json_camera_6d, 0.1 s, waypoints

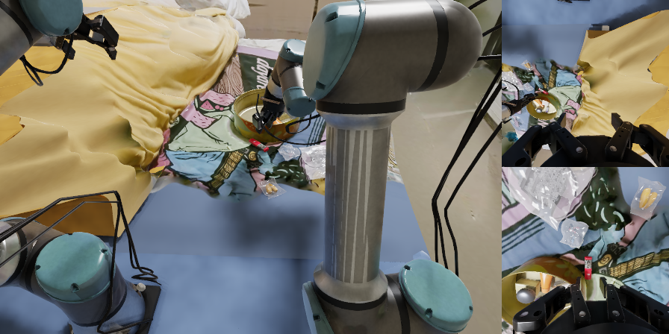R 43 -131 1093, -23 52 82, -73 46 -50, 40. L -338 -239 720, 5 32 95, -100 -3 7, 88. Camera 735, 0 -73 -68
{"right": {"position": [0.043, -0.131, 1.093], "rotation": [0.642, 0.717, -0.272, -0.731, 0.464, -0.501], "gripper": 0.040}, "left": {"position": [-0.338, -0.239, 0.720], "rotation": [-0.049, 0.946, -0.319, -0.997, -0.029, 0.067], "gripper": 0.088}}

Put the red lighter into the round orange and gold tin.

{"right": {"position": [0.044, -0.100, 1.123], "rotation": [0.634, 0.720, -0.283, -0.739, 0.456, -0.497], "gripper": 0.041}, "left": {"position": [-0.338, -0.239, 0.720], "rotation": [-0.049, 0.946, -0.319, -0.997, -0.029, 0.067], "gripper": 0.088}}
